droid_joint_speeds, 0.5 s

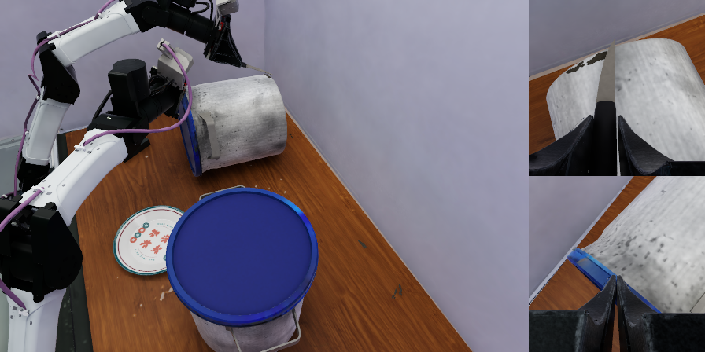R joints 53 132 127 -4 8 22, 428 229 273, 71 68 -16, 61 -72 -35, 0. L joints 3 127 141 -43 23 13, 594 283 290, 83 -35 -44, -39 -92 0, 17. Camera 319 -508 786, 26 60 -75, 92 -40 0

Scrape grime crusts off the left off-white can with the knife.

[0.00, 0.03, 0.19, -0.12, 0.01, 0.00, 1.00, -0.03, -0.03, 0.02, -0.12, -0.02, -0.01, 1.00]
